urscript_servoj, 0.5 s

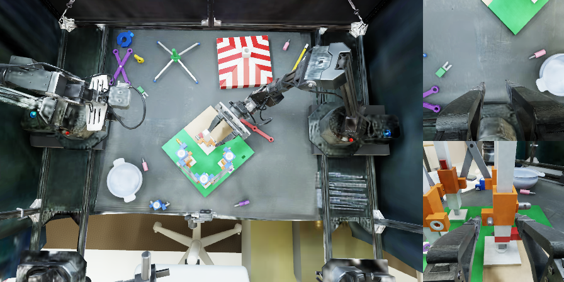R joints -18 33 39 -62 -80 14, -59 -18 85, -69 72 -2, 72 69 0, 40. L joints -8 -41 40 4 70 -9, -10 257 216, 0 -34 -94, -100 0 0, 25. Camera -218 -22 935, 18 1 -98, 3 -100 0
servoj([-0.3204, 0.5774, 0.6728, -1.0864, -1.3974, 0.2512]) # right
rq_move(88) # right
servoj([-0.1341, -0.7092, 0.7059, 0.0616, 1.2225, -0.1621]) # left
rq_move(150) # left

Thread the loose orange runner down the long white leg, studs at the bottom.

servoj([-0.3179, 0.5793, 0.6693, -1.0881, -1.3949, 0.2482]) # right
rq_move(14) # right
rq_move(147) # left
